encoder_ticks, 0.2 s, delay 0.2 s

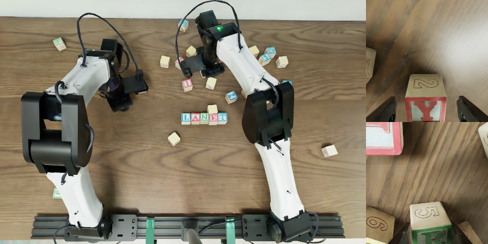R joints 20 150 136 -64 0 -90, 517 -60 34, 19 6 -98, 92 34 20, 32. L joints -4 121 85 -54 1 60, 391 226 29, 0 -1 -100, -90 -44 0, 54. Camera 62 34 787, 32 -2 -95, 0 -100 2
2273,3751,3590,1320,2047,1029,32,2004,3427,3016,1436,2056,2736,54

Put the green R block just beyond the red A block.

2273,3666,3569,1317,2043,1414,21,2004,3427,3016,1436,2056,2735,54
